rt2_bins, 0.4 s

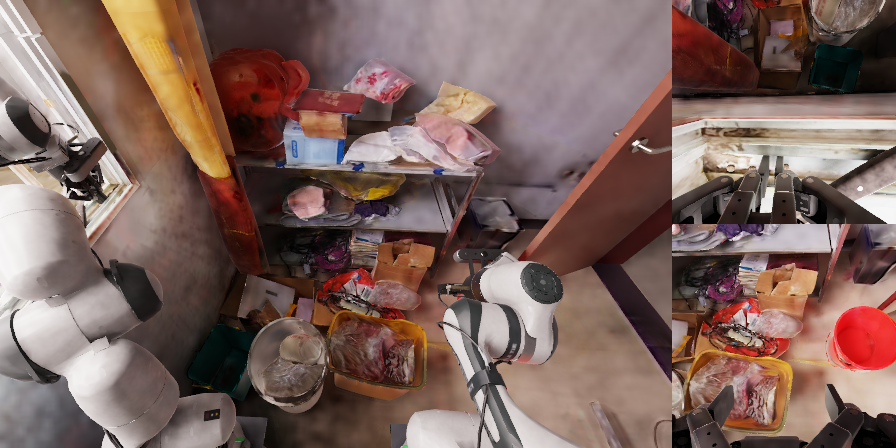R 346 -374 801, 46 -1 -89, -1 -100 1, 89. L 493 650 981, 14 -4 -99, -99 3 -14, 11. Camera -79 -31 1524, 68 2 -73, 4 -100 1

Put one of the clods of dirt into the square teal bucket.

0 128 128 128 128 128 128 0 121 126 135 128 133 127 182
